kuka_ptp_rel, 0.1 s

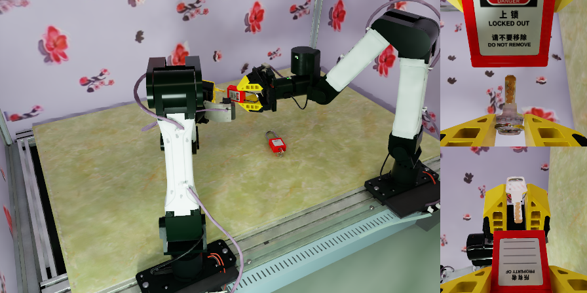R joints 29 98 40 53 -47 83, 320 -1 190, 26 96 -6, 4 -8 -100, 38. L joints -23 104 35 74 31 87, 379 59 189, 60 -80 7, 3 -6 -100, 20. Camera -492 481 693, 72 -37 -58, -46 -89 0

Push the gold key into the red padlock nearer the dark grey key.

R: GRIP(0.0)
L: PTP_REL {A1 -0.06, A2 -0.02, A3 -0.01, A4 -0.02, A5 -0.04, A6 0.00}
L: GRIP(0.0)
